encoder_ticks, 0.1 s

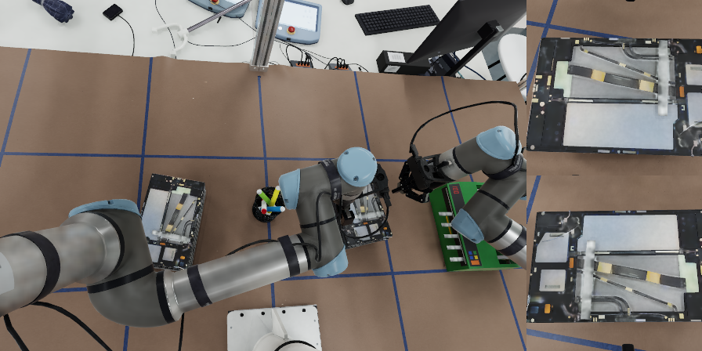R joints 51 -86 111 -69 133 -42, 423 -369 159, -3 25 -97, 99 16 1, 0. L joints -23 -155 -76 -99 -106 3, 392 -176 150, 4 -25 -97, -99 -15 0, 88. Camera 149 195 980, 36 -18 -92, -7 -98 17
2624,1068,3312,1260,3559,1574,0,1782,287,1185,919,837,2080,88

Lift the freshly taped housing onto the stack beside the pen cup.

2608,1070,3281,1298,3551,1595,0,1788,290,1216,885,842,2076,88
